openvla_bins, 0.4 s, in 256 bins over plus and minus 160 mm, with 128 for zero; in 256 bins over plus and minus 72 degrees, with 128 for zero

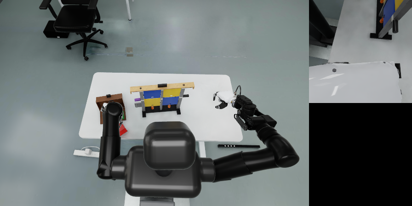R 373 2 1030, -49 42 76, -15 -90 40, 38, tips -54 108 197, -55 181 186, -64 128 153, -84 130 144, -104 131 134. L -337 86 1259, -10 56 82, -18 -82 54, 60, tips 39 112 194, 41 193 191, 56 130 159, 76 134 150, 96 137 141. Camera 1190, -1 -47 -88

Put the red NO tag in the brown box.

128 128 128 128 128 128 109 128 128 128 128 128 128 128 128 128 128 128 128 128 128 128 129 135 140 128 128 128 41 128 128 128 128 128 128 128 128 128 128 128 128 128 128 128
